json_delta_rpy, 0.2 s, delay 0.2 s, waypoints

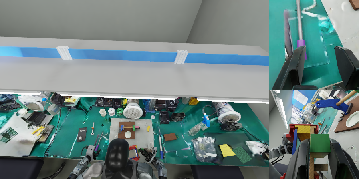R 143 -125 125, 55 83 6, 47 -25 -85, 21. L 128 235 74, 71 -25 -67, -26 -96 8, 41. Camera -48 -66 1090, 64 3 -76, 7 -100 2

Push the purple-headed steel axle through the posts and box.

{"right": {"position": {"x": 0.8, "y": -5.1, "z": -1.3}, "rotation": {"roll": -1.5, "pitch": -0.6, "yaw": -0.4}, "grip": 0.00}, "left": {"position": {"x": -12.0, "y": 29.8, "z": -33.2}, "rotation": {"roll": 6.2, "pitch": 3.6, "yaw": 9.6}, "grip": 0.52}}
